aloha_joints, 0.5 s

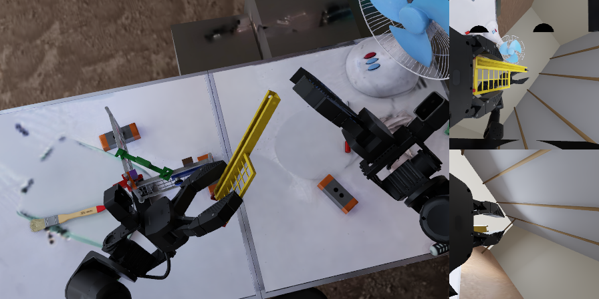R joints 3 -89 40 -136 -123 -48 44, 438 -208 453, 68 59 43, 67 -26 -70, 40. L joints -5 30 -31 -112 70 16 -40, 354 -67 338, 18 -92 34, -79 7 61, 87. Camera 150 21 1112, 32 -11 -94, -33 -94 0
[-0.082, 0.531, -0.538, -1.951, 1.222, 0.286, -0.706, 0.81, 0.058, -1.560, 0.701, -2.380, -2.153, -0.833, 0.769, 0.37]

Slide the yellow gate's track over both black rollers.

[-0.027, 0.521, -0.439, -2.047, 1.440, 0.299, -0.593, 0.42, 0.076, -1.221, 0.728, -2.311, -1.825, -0.763, 0.589, 0.37]
